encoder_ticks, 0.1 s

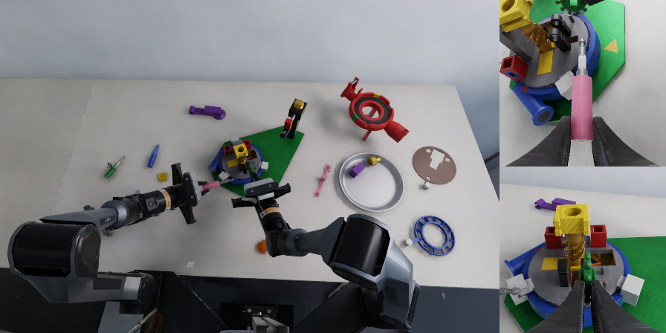R joints 61 119 -45 54 -56 -16, 309 30 94, 88 33 -34, 34 -94 -3, 5. L joints -1 92 -19 69 -38 3, 272 173 89, 51 -57 -65, -86 -30 -41, 15. Camera -17 24 871, 42 2 -91, 5 -100 0
2741,3407,1533,2662,1412,1870,5,2036,3093,1836,2836,1615,2088,15

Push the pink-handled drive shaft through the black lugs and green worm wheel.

2748,3462,1482,2667,1394,1857,0,2048,3180,1752,2846,1620,2082,0
